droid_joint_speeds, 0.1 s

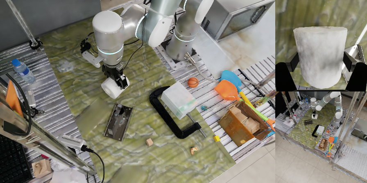R joints 21 -14 0 130 1 54 0, 67 -470 100, 0 0 -100, 95 32 0, 91. Camera 536 -654 1003, -37 26 -89, 49 87 5

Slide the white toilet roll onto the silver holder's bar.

[0.33, 0.11, -0.03, 0.14, 0.01, 0.03, -0.82, 0.44]
